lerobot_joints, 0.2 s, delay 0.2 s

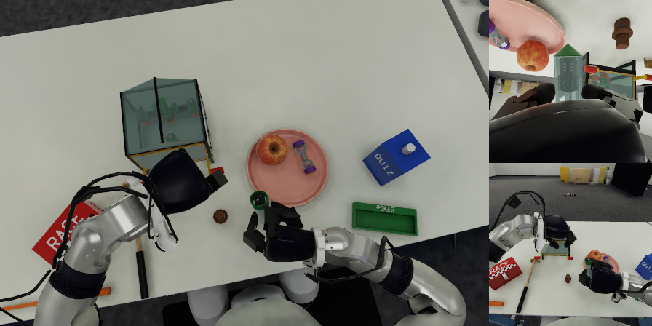R joints -12 -59 41 -33 -101 -14 -26, 268 -46 132, 83 19 -53, -27 96 -7, 33, tips -20 63 131, -20 101 125, -47 35 52. L joints -58 55 -43 2 12 -32 -29, 317 69 219, 15 -10 -98, 16 -98 12, 21, tips 20 71 131, 16 93 128, 49 36 55. Camera 181 6 755, 30 -5 -95, -18 -98 0
{"right_j1.pos": -12.1, "right_j2.pos": -59.1, "right_j3.pos": 40.8, "right_j4.pos": -33.4, "right_j5.pos": -101.0, "right_j6.pos": -14.0, "right_j7.pos": -25.9, "right_grip.pos": 34, "right_thumb_x.pos": -19.9, "right_thumb_y.pos": 62.6, "right_thumb_z.pos": 131.0, "right_index_x.pos": -20.5, "right_index_y.pos": 101.2, "right_index_z.pos": 124.6, "right_middle_x.pos": -47.4, "right_middle_y.pos": 34.8, "right_middle_z.pos": 52.2, "left_j1.pos": -57.8, "left_j2.pos": 55.3, "left_j3.pos": -42.9, "left_j4.pos": 1.5, "left_j5.pos": 12.0, "left_j6.pos": -32.1, "left_j7.pos": -29.4, "left_grip.pos": 21, "left_thumb_x.pos": 20.2, "left_thumb_y.pos": 70.5, "left_thumb_z.pos": 130.5, "left_index_x.pos": 15.9, "left_index_y.pos": 93.2, "left_index_z.pos": 128.3, "left_middle_x.pos": 49.1, "left_middle_y.pos": 36.2, "left_middle_z.pos": 55.3}

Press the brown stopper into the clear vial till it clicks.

{"right_j1.pos": -12.1, "right_j2.pos": -59.1, "right_j3.pos": 40.8, "right_j4.pos": -33.4, "right_j5.pos": -101.0, "right_j6.pos": -14.0, "right_j7.pos": -25.9, "right_grip.pos": 0, "right_thumb_x.pos": -19.8, "right_thumb_y.pos": 63.4, "right_thumb_z.pos": 130.8, "right_index_x.pos": -20.6, "right_index_y.pos": 101.6, "right_index_z.pos": 124.7, "right_middle_x.pos": -47.4, "right_middle_y.pos": 34.8, "right_middle_z.pos": 52.2, "left_j1.pos": -49.1, "left_j2.pos": 55.9, "left_j3.pos": -45.8, "left_j4.pos": 0.8, "left_j5.pos": 19.9, "left_j6.pos": -29.2, "left_j7.pos": -23.9, "left_grip.pos": 28, "left_thumb_x.pos": 20.2, "left_thumb_y.pos": 70.6, "left_thumb_z.pos": 130.5, "left_index_x.pos": 15.8, "left_index_y.pos": 92.7, "left_index_z.pos": 128.1, "left_middle_x.pos": 49.1, "left_middle_y.pos": 36.2, "left_middle_z.pos": 55.2}
